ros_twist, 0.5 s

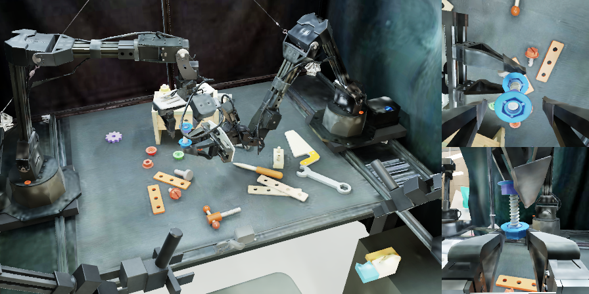R -89 85 160, -15 96 22, 99 15 -1, 23. L -81 82 207, 1 3 -100, -28 96 3, 58. Camera -948 278 831, 75 -26 -61, -32 -95 0

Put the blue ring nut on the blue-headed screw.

right_twist: {linear: {x: 0.001, y: -0.001, z: 0.001}, angular: {x: 0.00, y: 0.00, z: 0.00}}
right_gripper: {position: 0.014}
left_twist: {linear: {x: -0.003, y: 0.005, z: 0.000}, angular: {x: 0.00, y: 0.01, z: 2.18}}
left_gripper: {position: 0.059}
